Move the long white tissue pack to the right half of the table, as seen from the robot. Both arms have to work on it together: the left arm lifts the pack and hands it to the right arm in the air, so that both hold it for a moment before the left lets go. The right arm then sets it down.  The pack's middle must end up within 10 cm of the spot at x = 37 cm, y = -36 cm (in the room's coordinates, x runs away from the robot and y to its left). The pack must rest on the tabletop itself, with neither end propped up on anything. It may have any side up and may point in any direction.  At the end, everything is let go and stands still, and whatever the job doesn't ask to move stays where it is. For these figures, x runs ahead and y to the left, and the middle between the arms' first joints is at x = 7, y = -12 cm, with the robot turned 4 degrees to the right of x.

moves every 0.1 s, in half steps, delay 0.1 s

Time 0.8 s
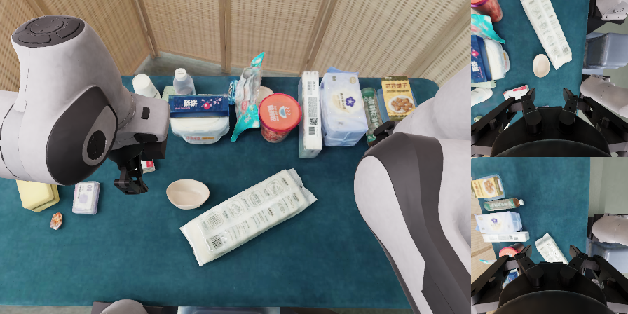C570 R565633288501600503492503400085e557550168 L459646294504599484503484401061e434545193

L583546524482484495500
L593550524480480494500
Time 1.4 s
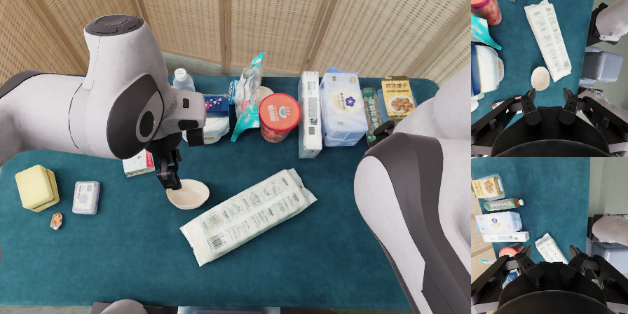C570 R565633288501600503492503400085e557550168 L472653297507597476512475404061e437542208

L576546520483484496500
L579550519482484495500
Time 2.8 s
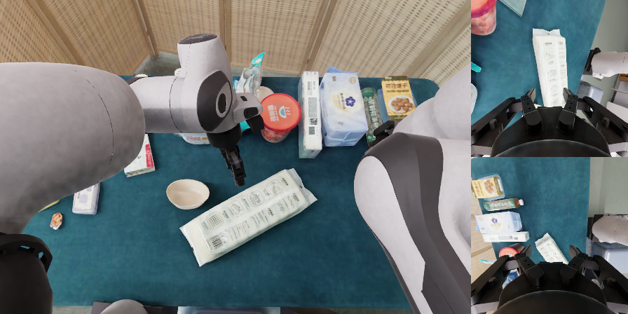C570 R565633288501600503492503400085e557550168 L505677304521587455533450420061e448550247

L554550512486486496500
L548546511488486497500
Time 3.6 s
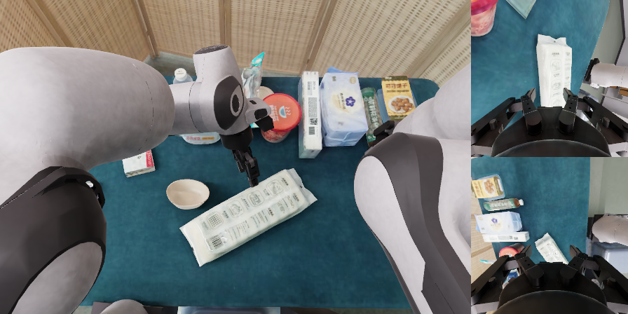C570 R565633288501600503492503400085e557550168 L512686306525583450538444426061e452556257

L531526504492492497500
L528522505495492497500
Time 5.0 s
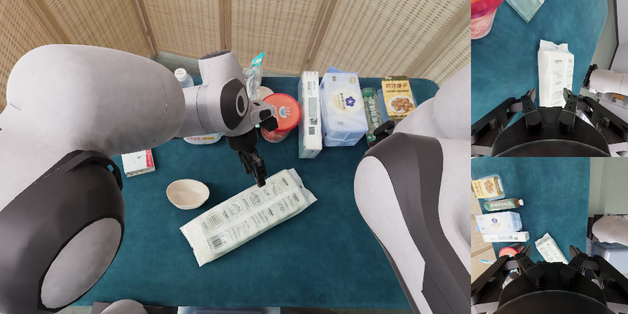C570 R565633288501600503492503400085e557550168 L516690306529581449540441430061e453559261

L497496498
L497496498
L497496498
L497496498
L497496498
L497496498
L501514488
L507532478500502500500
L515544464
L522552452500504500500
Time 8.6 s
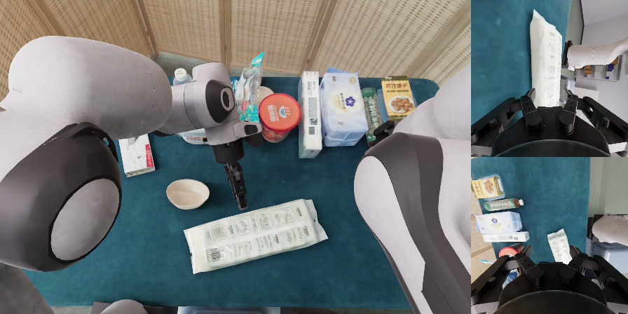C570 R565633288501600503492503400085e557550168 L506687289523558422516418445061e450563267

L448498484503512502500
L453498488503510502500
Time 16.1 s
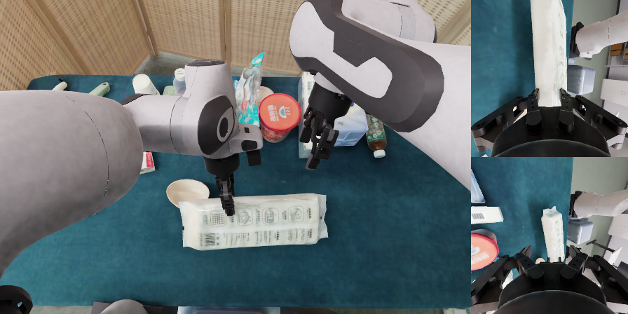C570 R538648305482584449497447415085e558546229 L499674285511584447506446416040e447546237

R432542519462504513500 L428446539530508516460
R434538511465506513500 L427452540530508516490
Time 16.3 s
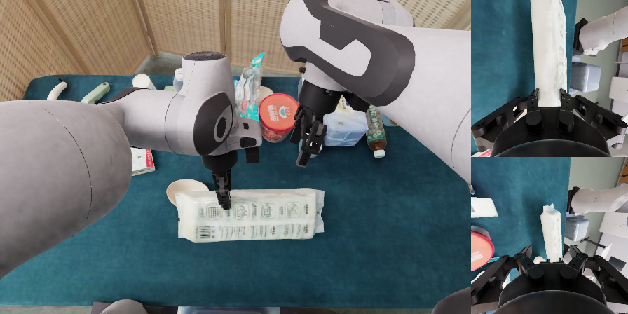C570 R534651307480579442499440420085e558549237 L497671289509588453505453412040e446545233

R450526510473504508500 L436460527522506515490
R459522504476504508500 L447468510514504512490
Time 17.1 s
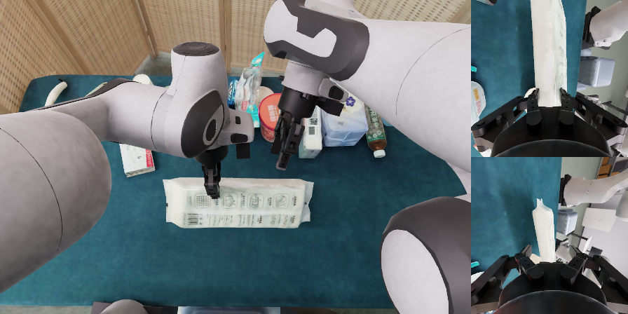C570 R525658305474565428502426433085e557556250 L490667294504593463504463407040e444543226

R473510497485504504500 L487486494
R475510498487504505500 L496494495
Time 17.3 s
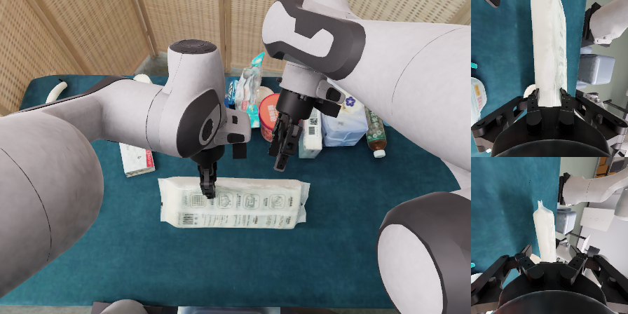C570 R524659304474563427503425434085e557557251 L488666293502593463504463407040e443543224

R478508500489504505500
R483504503491504503500 L503506499
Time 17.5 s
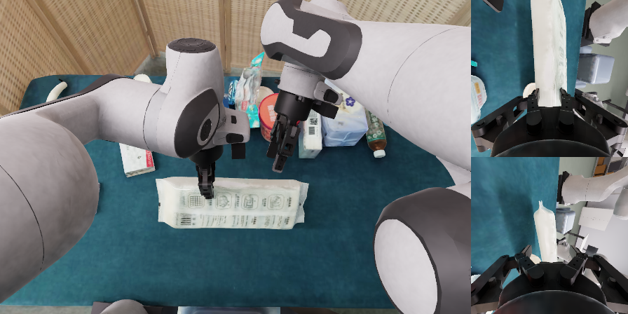C570 R523660304473561426503423436085e556558252 L488665293502593464504464407040e443543223

R485500504493504503500 L504506501
R487498505493504503500 L504504501
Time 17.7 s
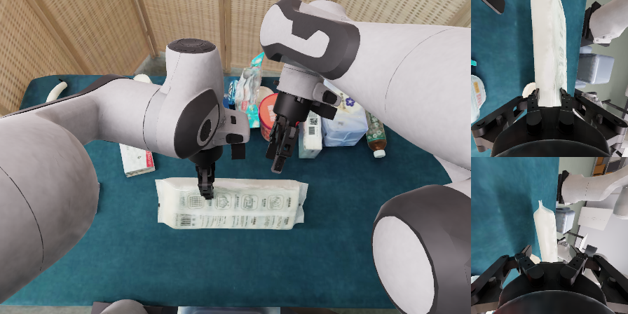C570 R523660303473561425504423436085e556558253 L487665292501593463505463407040e443543223

R487498505493504503500 L505504503
R487498505493504503500 L505504503
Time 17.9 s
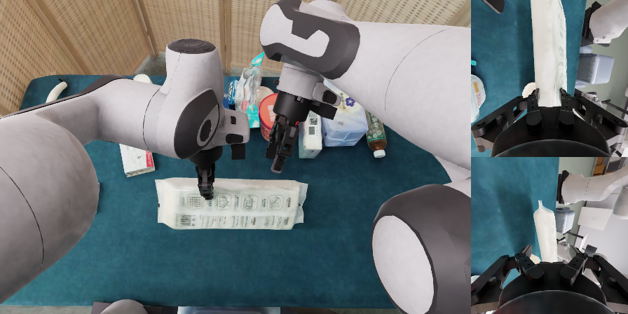C570 R523660304473560425504423437085e556558253 L487665292501593463505463407040e443543223

R489502505494504501500 L505504503
R492504504 L505504503
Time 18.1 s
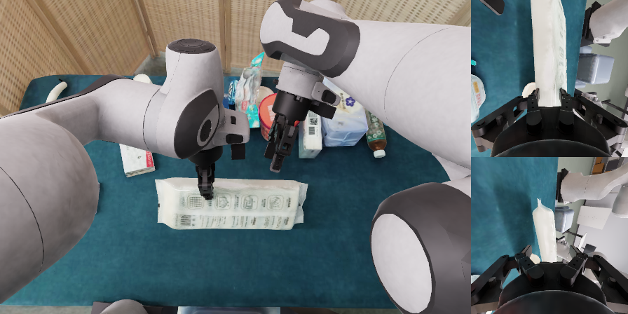C570 R522660304472559424504422438085e556559254 L487665292501593463505463407040e443543223

R496502502 L505504503
L505504503
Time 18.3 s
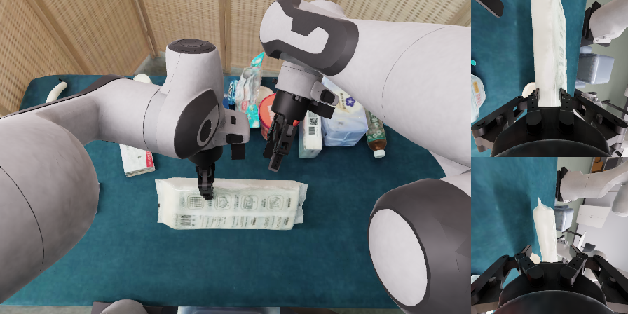C570 R521660304471558424503421439085e556559254 L487665292501593463505463407040e443543223

L505502503
L505502503
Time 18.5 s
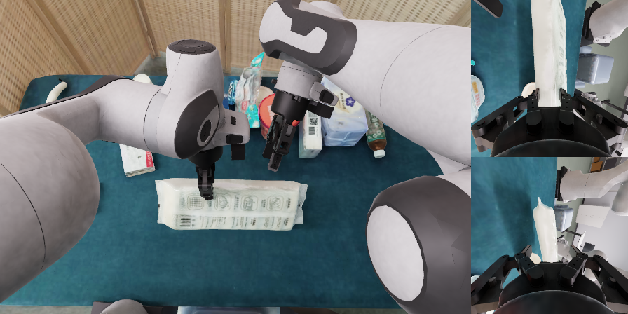C570 R521660304471558424503421439085e556560255 L487665292501593463505463407040e443543224

L506500506
L504498505
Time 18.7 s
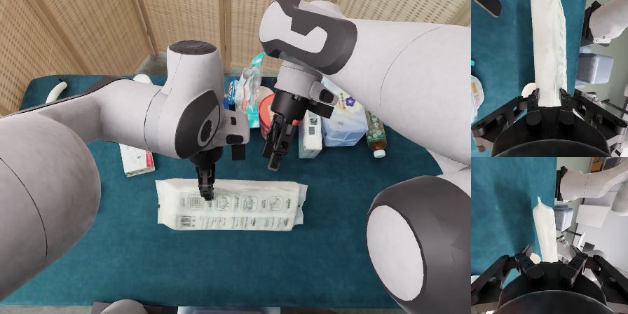C570 R521660304471558424503421439085e556560255 L487666292501593463505463407040e443543224

L504498505
hold
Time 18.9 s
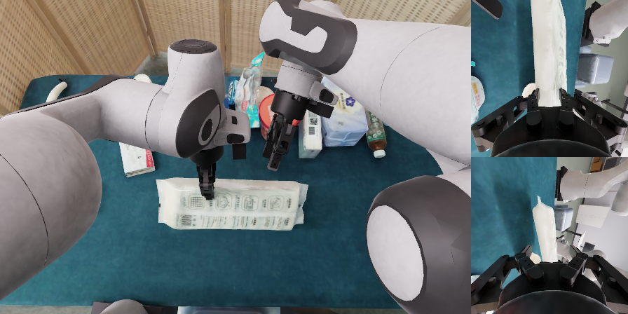C570 R521660304471558424503421439085e556560255 L488665293501593463505463407040e443543224

hold
hold
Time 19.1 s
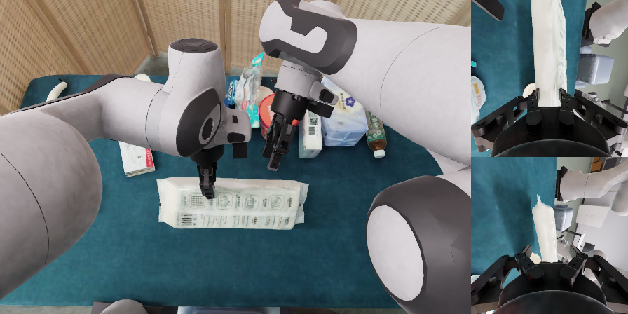C570 R521660304471558424503421439085e556560255 L488665293501593463505463407039e443543224

hold
R499520480506500509500
R498544463513502516500
R498564446518502524500
R503572435519502525500
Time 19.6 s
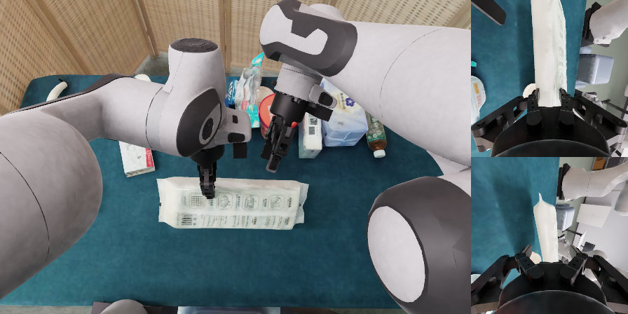C570 R520663304469558425505422437085e556559255 L488665293501593463505463407039e443543224

R505556438517502521500
R502542443513502513500
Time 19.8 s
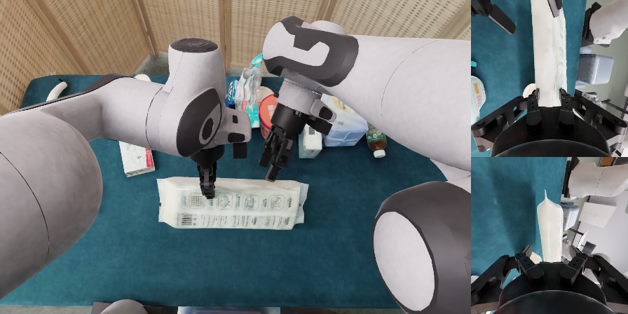C570 R520668300465559427509425435085e557558253 L488665293501593463505463407039e443543224

R494530452510500509500
R489524459508498506500
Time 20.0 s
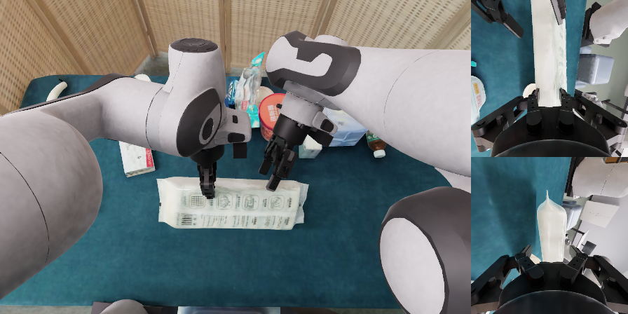C570 R520672296462559428510426434085e557557252 L488665293501593463505463407039e443543224

R487522465508498506500
R491520470508498503500
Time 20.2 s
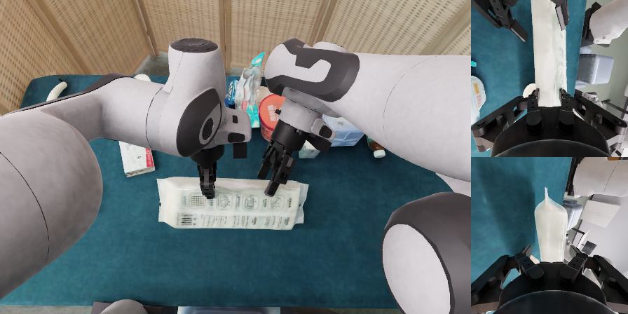C570 R519673294462559429511426433085e557557251 L488665293501593463505463407039e443543224

R497516476508498503500
R497514479508498503500
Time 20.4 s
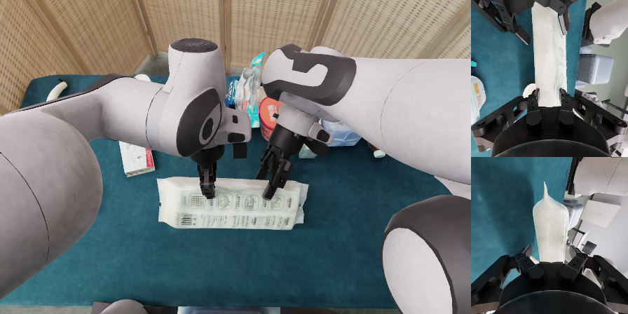C570 R518674292462559429511426433085e557556250 L488665293501593463505463407039e443543224

R497514479508498503500
R496516478508498503500
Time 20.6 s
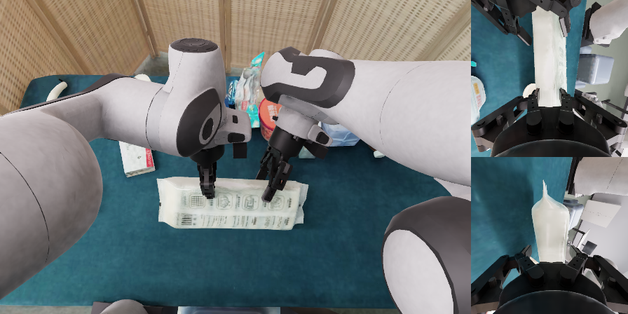C570 R518675291461559429511426433085e557556250 L488665293501593463505463407039e443543224

R496514481507496504500
R498510484507496504500
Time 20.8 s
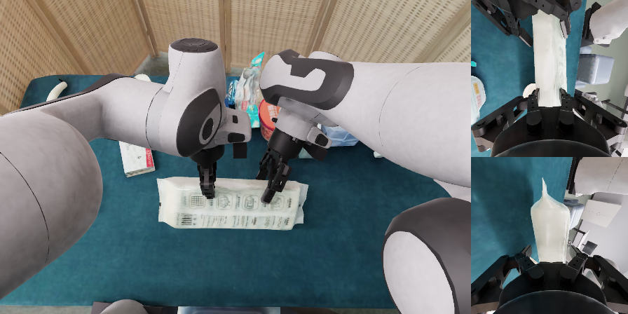C570 R517676291461559429510426433085e557556250 L488665293501593463505463407039e443543224

R501508488508496503500
R501506491508498503460
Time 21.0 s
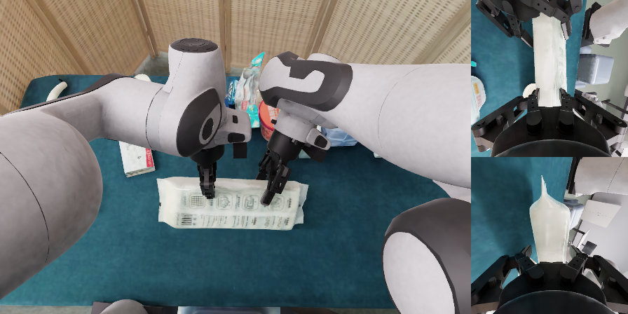C570 R517676290461559429511426433085e557556250 L488665293501593463505463407039e443543224

R502504494508498503460
R502504494508498503460
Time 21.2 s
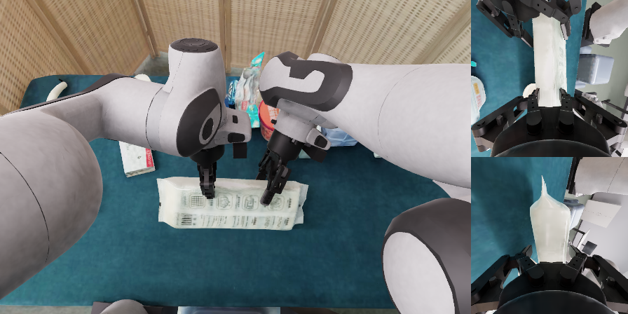C570 R517676290461559429511426433076e557556250 L488665293501593463505463407039e443543224

R503502495506498502460
R503500495505498503460
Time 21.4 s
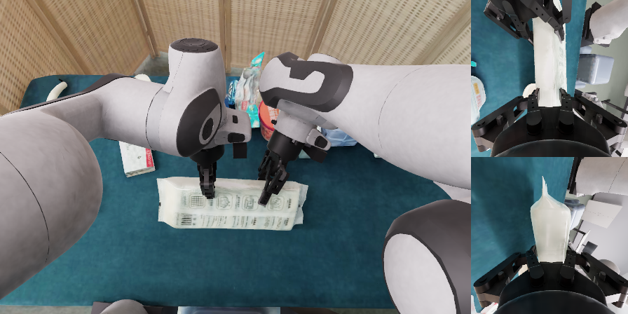C570 R517676290461559429511427432051e557556250 L488665293501593463505463407039e443543224

R504500493503498502460
R503500495503498502460
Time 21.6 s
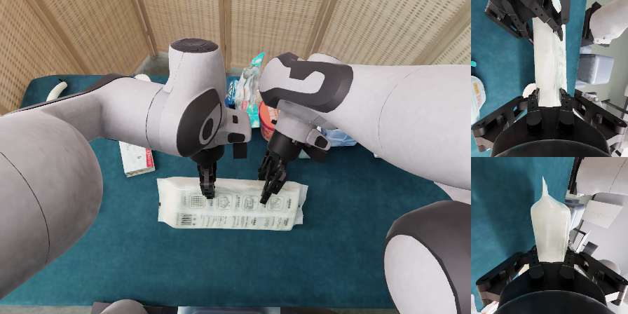C570 R517676290461560430511427432048e557556250 L488665293501593463505463407039e443543224

R503500495503498502460
R503500495
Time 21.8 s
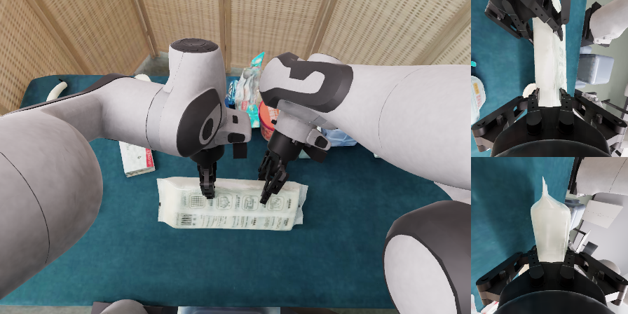C570 R517676290461560430511427432048e557556249 L488665293501593463505463407039e443543224

R503500495
R503500495
R503500495
R503498495
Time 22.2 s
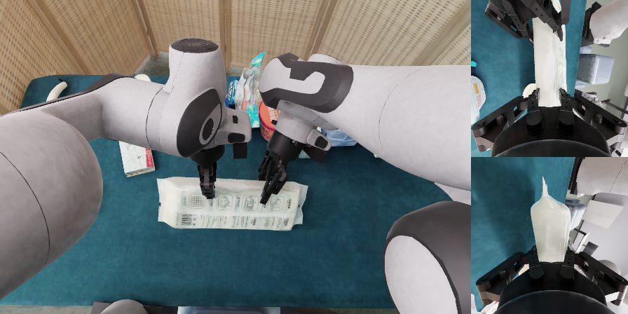C570 R517676290461560430511428432048e557556249 L488665293501593463505463407039e443543224

R503498495
R503498495
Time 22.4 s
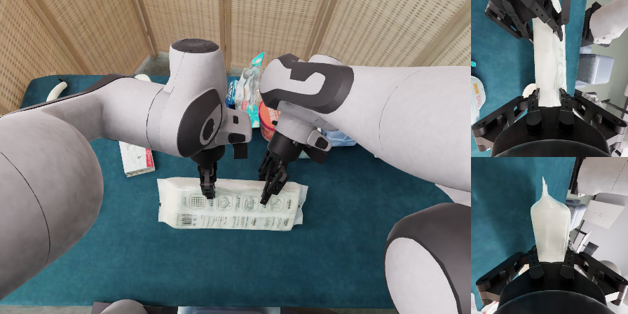C570 R517677290461560430511428431048e557555249 L488665293501593463505463407038e443543224

R502496497
R501496496
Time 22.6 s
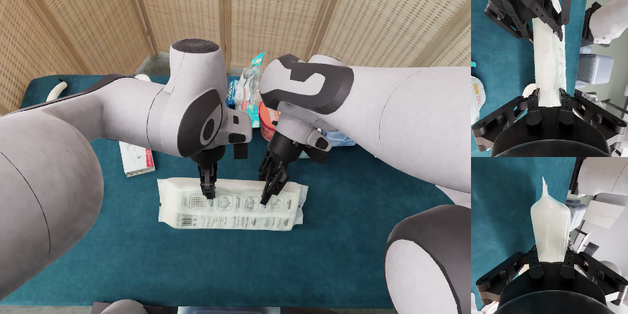C570 R517677290461561431511429431048e557555249 L488665293501593463505463407038e443543224

R501496496
R501496496
R501496496 L497500501501500498540
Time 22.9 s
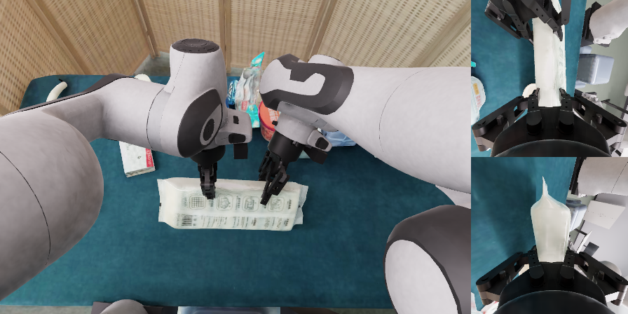C570 R517677290461561431512429431048e557555249 L488665293501593463505463407038e443543224

R501496496 L497500501501500498540
R501496496 L497500501501500498540
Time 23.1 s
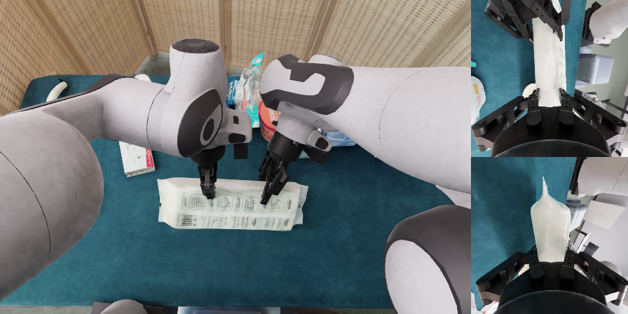C570 R517676290461561431512429431048e557555248 L488665293501593463505463407042e443543224

L497500501501500498538
L498500499501500498525
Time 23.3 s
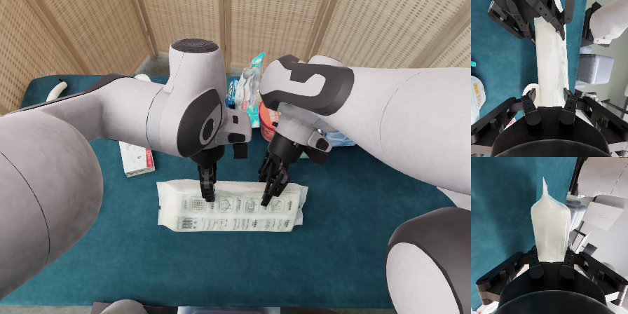C570 R517676289461560430514429431048e557555248 L488665293501593463505463407065e443543224

R502504508 L501500498501500498513
R501506510
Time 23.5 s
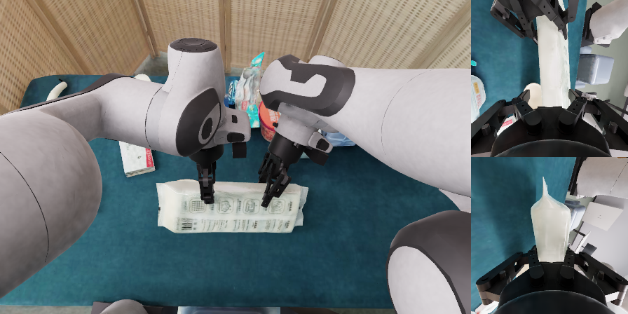C570 R517675288461560430515429431048e557555248 L488665293501593463505463407084e443543225

R501506510
R499506509
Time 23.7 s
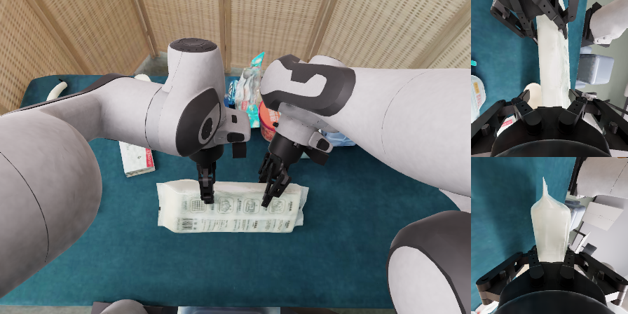C570 R517675288461560430514429431048e557554248 L488665293501593463505463407084e443543225

R499506509
R499506509
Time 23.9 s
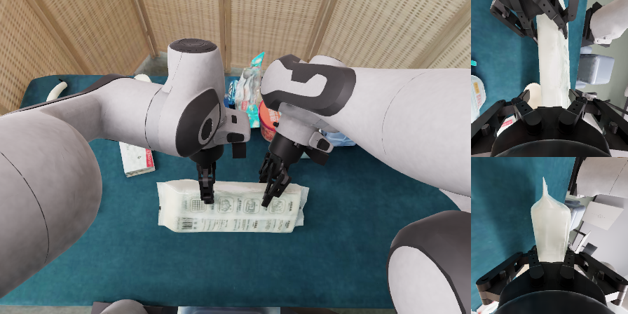C570 R518675288461560430513429431048e557554248 L488666293502593463505463407084e443543225

R499506509 L502498497
R499506509 L502498497
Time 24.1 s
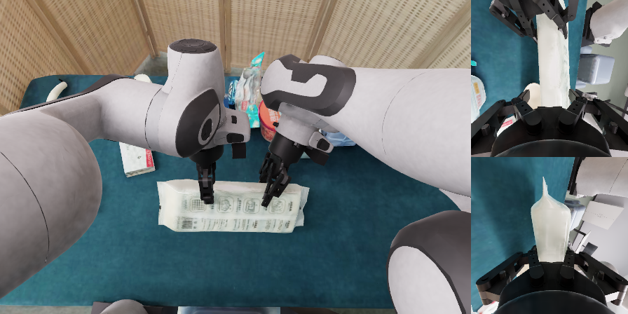C570 R518675289461560430513428431048e557554248 L488666293502593463505463407084e443543224

R506506506 L491472506
R514508504 L479446517
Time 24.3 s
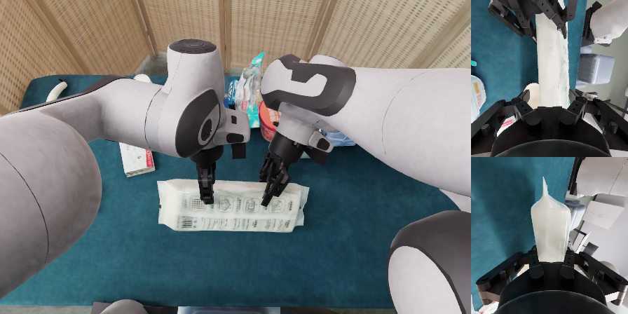C570 R518675289461561431512429431048e557555248 L488665293502593464505463407084e443543224

R522508503 L467422524
R522508503 L470430523
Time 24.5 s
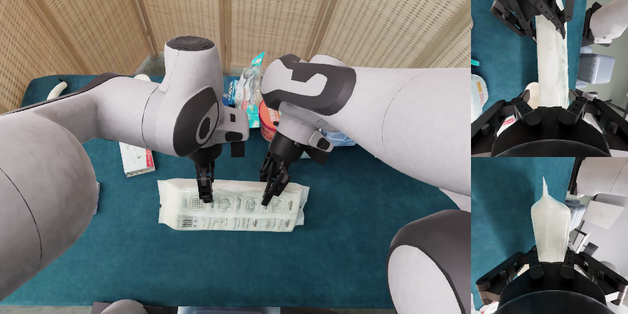C570 R518676289461560431512429431048e557555248 L487663294502593464505464407084e443543222

R544506496498500499490 L457430524
R566506489497500498490 L447434522
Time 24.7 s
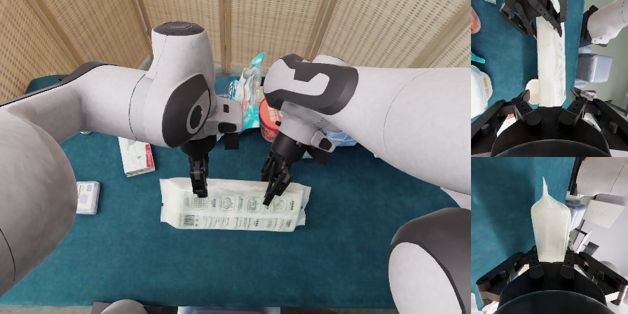C570 R519676290460560431511428431048e557555248 L484658295503594465505465407084e442542220

R586504480495500497490 L434432523495502504500
R572502476 L443448520497502505500
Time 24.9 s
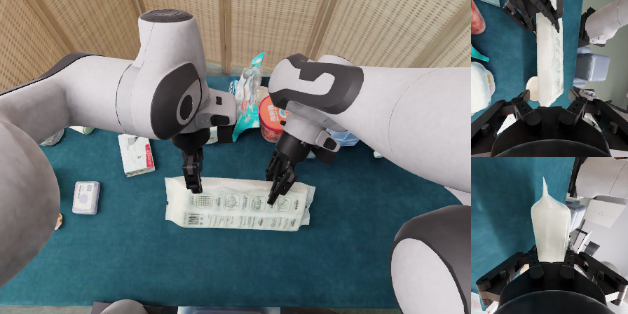C570 R523676290460561431509428431048e558555248 L482653296504593465505464407084e441542217

R573502470496498499490 L433450520496502507500
R577502465496498499490 L424454516496504507500
